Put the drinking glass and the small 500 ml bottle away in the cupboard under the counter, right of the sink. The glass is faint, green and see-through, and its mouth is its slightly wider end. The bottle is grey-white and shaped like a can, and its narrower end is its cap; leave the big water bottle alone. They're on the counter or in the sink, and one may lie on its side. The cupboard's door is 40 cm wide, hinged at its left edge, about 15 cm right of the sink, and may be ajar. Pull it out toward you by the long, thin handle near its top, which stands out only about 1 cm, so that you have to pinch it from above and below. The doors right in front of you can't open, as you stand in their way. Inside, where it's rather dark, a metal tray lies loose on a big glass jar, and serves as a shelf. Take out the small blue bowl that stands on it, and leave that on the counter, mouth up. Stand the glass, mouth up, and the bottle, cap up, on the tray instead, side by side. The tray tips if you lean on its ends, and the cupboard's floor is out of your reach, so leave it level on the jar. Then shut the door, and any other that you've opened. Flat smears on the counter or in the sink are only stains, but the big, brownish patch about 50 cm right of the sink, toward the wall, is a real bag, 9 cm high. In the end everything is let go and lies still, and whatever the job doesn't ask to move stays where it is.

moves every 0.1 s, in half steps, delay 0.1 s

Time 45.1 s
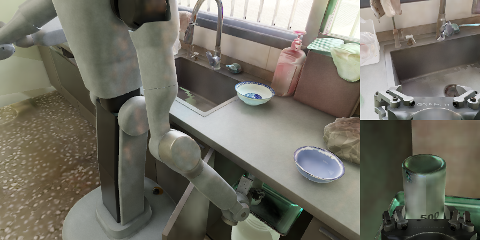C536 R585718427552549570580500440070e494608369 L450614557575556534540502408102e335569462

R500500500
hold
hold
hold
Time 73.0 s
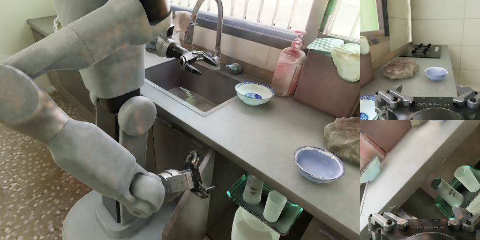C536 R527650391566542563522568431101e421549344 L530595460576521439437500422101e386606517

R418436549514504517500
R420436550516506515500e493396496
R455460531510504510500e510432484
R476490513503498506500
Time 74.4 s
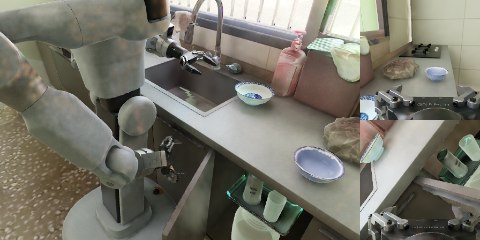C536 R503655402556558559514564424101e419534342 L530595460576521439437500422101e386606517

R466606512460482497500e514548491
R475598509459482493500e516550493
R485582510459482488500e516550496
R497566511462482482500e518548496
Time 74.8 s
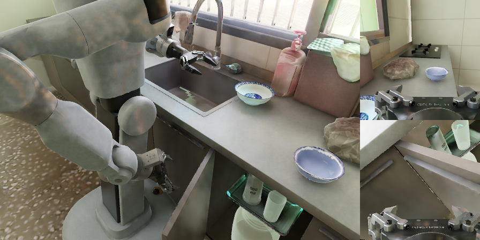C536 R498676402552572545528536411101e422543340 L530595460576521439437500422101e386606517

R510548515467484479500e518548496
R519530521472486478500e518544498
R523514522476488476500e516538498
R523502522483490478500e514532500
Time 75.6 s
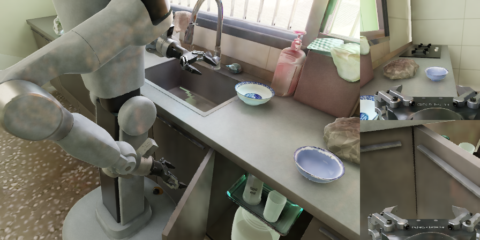C536 R503682407565569533545500411101e427554340 L530595460576521439437500422101e386606517

hold
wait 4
R510500496
R518500490
R523500489e548504463
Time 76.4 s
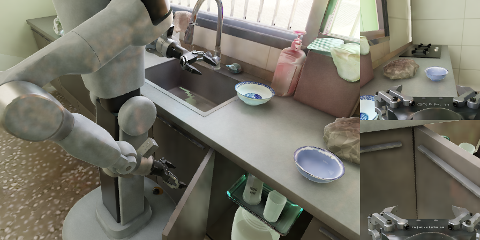C536 R505683406565569533545500411101e429555338 L530595460576521439437500422101e386606517

R520498491e558504459
R514498500
R513498498
R514498494500498500500e532500479
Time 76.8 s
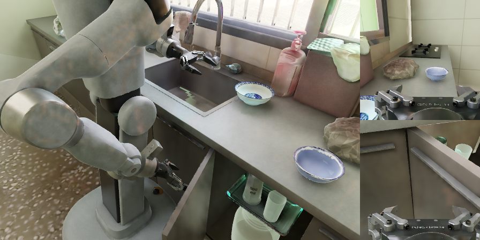C536 R508683405565569533545500411101e436555333 L530595460576521439437500422101e386606517

R517498491500496500500e539498474
R517498494501492499500
R518498493501492499500
R525498486500490497500
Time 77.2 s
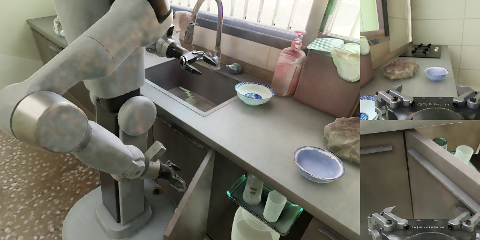C536 R510683404564569535548501412101e441555330 L530595460576521439437500422101e386606517

R531498483501488496500
R523498486500492497500
R523500486499492499500
R524500487501490499500
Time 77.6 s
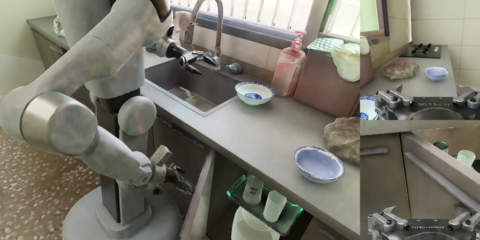C536 R514682402562567540554501416101e447554327 L530595460576521439437500422101e386606517

R531500483500488497500
R523500486500494497500
R527498490500492497500
R528498494501488499500
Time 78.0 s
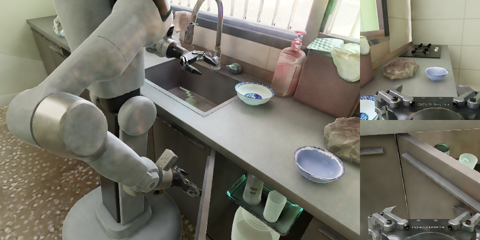C536 R518683400560566545559501420101e452554325 L530595460576521439437500422101e386606517

R535498490500488497500
R525498491500494497500
R528498494500492497500
R530498496501488499500
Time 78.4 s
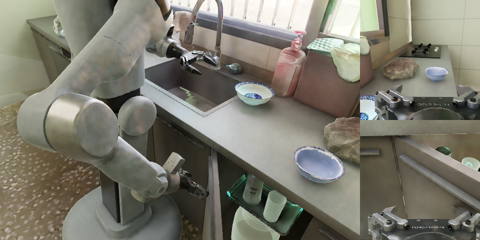C536 R522682399557566549564501423101e456553323 L530595460576521439437500422101e386606517

R537498494501488496500
R538498495501488496500
R541498498501488496500
R541496498501488496500
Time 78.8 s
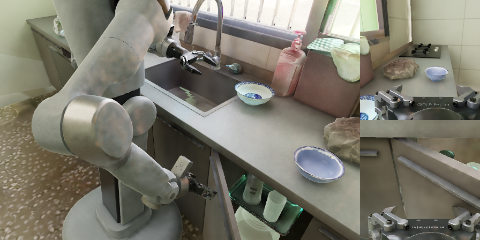C536 R528683399553564555572501430101e463554321 L530595460576521439437500422101e386606517

R538496501501488496500
R537498503501486496500
R535498504503488497500
R527496501501494499500
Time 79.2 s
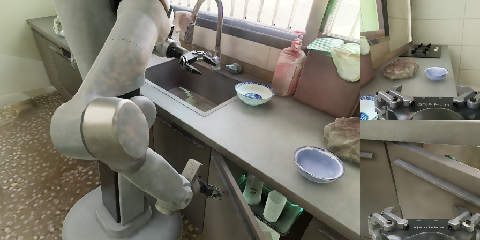C536 R534683399549563561578501437101e469555320 L530595460576521439437500422101e386606517

R525496503500494497500
R523498505501490499500
R525498505501490499500
R524498504500492497500
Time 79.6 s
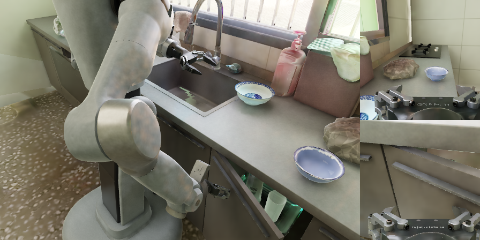C536 R537683400545562564581501442101e474555320 L530595460576521439437500422101e386606517

R521496504
R518496504501494499500
R517498506501494499500
R518498504501494499500
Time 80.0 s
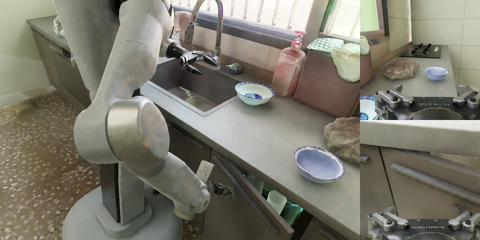C536 R540682401543562566583501445101e477556320 L530595460576521439437500422101e386606517

R517498506
R514498506501496499500
R514498506501494499500
R513498504
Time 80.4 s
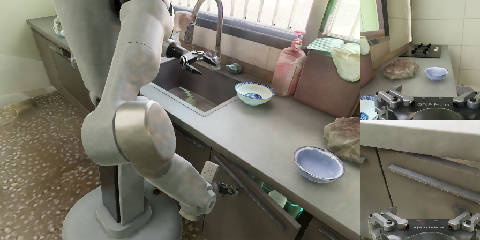C536 R542682402541561568585501448101e479557320 L530595460576521439437500422101e386606517

R513498504501496499500
R509498506501496499500
R509498506500494500500
R510498507500494500500
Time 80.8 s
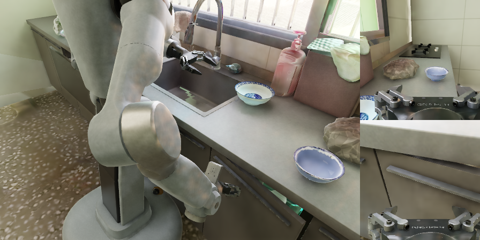C536 R544682403539560570587501450101e481557321 L530595460576521439437500422101e386606517

R511498506501494499500
R511498506501494499500
R511498506501494499500
R510498504
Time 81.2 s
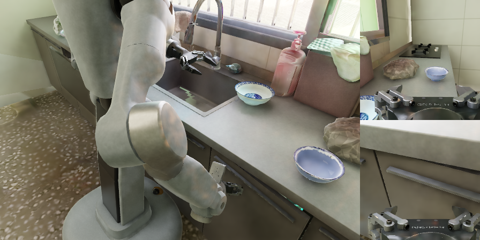C536 R545682404537560571589500454101e484558321 L530595460576521439437500422101e386606517

R506498503
hold
hold
hold
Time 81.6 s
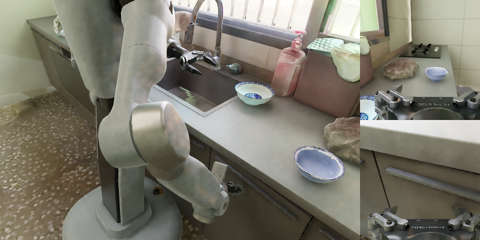C536 R546682404537559572589500454101e484558321 L530595460576521439437500422101e386606517

hold
R504500504
R506500506
R509500506
R510500507
R510500507
R509500508
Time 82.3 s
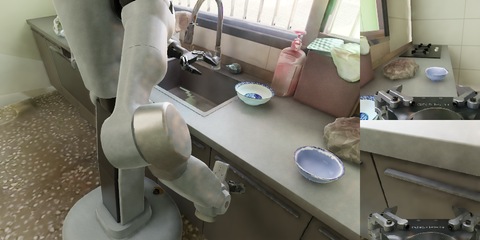C536 R547682405536559572589500455101e485559321 L530595460576521439437500422101e386606517

R507500507
R509498508
R500500500
R500500500
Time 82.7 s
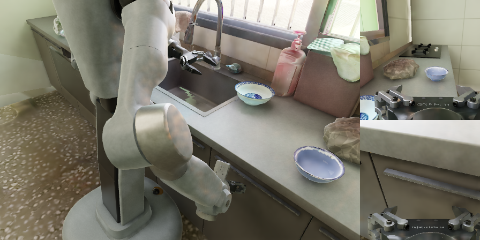C536 R548683406536560572589501455101e485559321 L530595460576521439437500422101e386606517

hold
hold
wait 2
R487474470
R471448441
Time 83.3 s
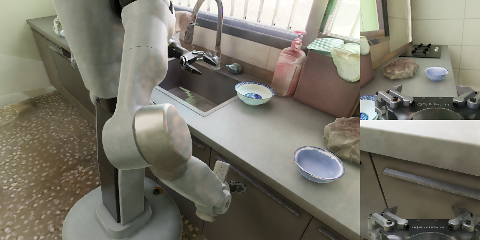C536 R547682405537559572589500455101e485558321 L530595460576521439437500422101e386606517

R470432422497512503500
R478422428497522503500
R484412439499528501500
R487412439500532500500e414412496
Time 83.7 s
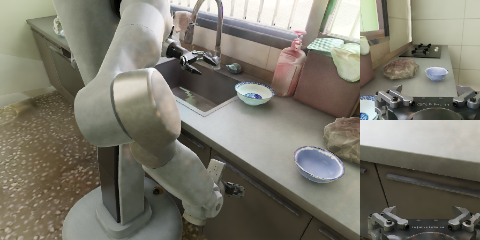C536 R543666390546560566582500443101e476539317 L530595460576521439437500422101e386606517

R488410441500534500500e398420506
R490412436500536500500
R495444465500520500500
R496480490e473484507
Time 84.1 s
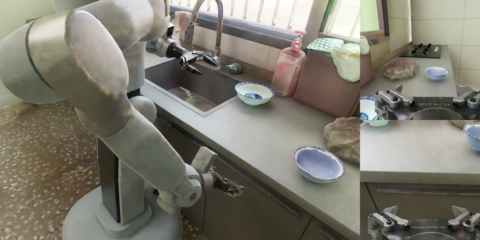C536 R541651379558560555568501427101e463526317 L530595460576521439437500422101e386606517

Re486502503
hold
hold
hold
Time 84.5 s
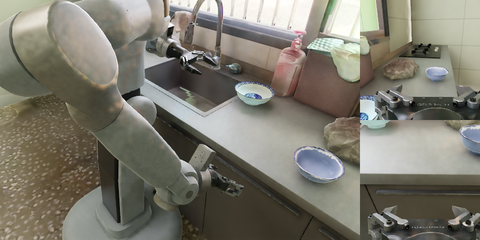C536 R542650379559559555568501427101e460524318 L530595460576521439437500422101e386606517

hold
hold
hold
hold
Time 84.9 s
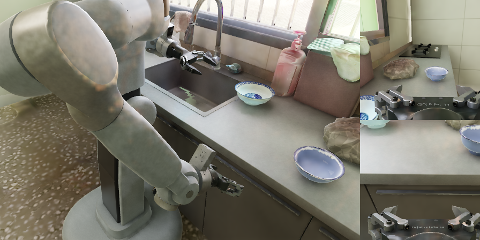C536 R542650379558560555568501427101e460524318 L530595460576521439437500422101e386606517

hold
hold
hold
hold
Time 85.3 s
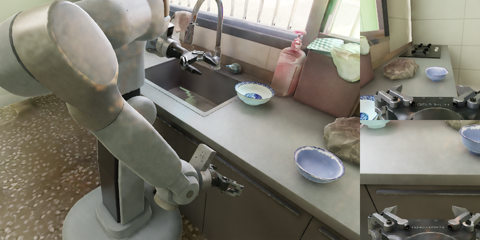C536 R542650379558560555568501427101e460524318 L530595460576521439437500422101e386606517

hold
hold
hold
hold
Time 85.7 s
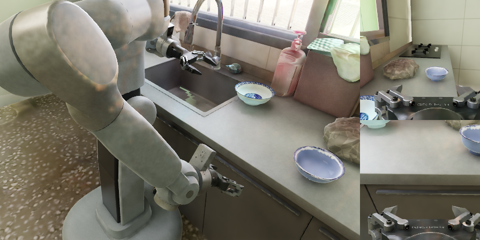C536 R542650379558560555568501427101e460524318 L530595460576521439437500422101e386606517

done
